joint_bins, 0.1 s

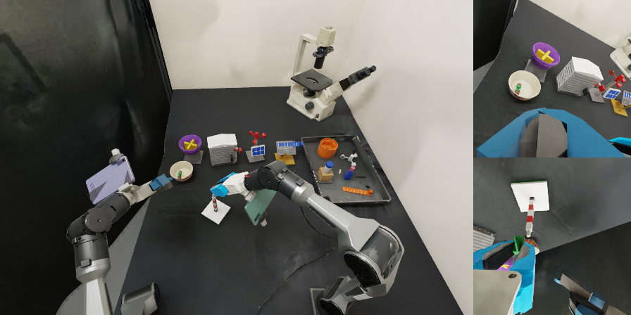R joints 42 89 -78 13 49 -60, 335 76 174, 37 52 -77, -78 62 5, 15. L joints 23 56 -61 -38 54 146, 331 259 268, 87 -16 -47, 9 -88 46, 40. Camera -112 -6 858, 66 1 -75, 1 -100 -1

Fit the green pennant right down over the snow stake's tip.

126 127 132 135 125 116 0 128 128 128 128 128 128 69
